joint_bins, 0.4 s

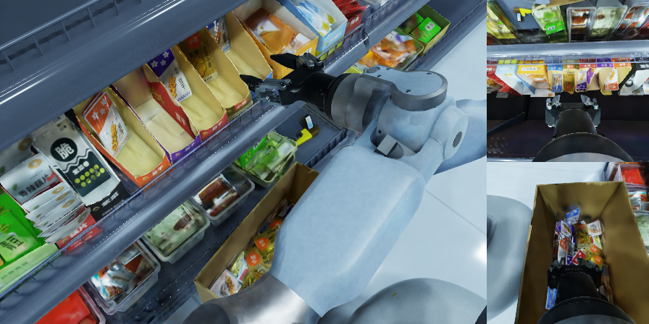R joints -23 61 -51 78 1 -27 -40, 340 -1 285, -5 38 -93, 99 13 0, 37. L joints 11 -76 47 -106 108 -13 86, 564 -68 701, 93 -3 -36, 4 100 0, 70. Camera 228 291 1179, 38 -37 -85, -69 -72 0

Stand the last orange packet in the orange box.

128 127 128 131 130 124 125 88 128 128 128 128 128 128 128 174
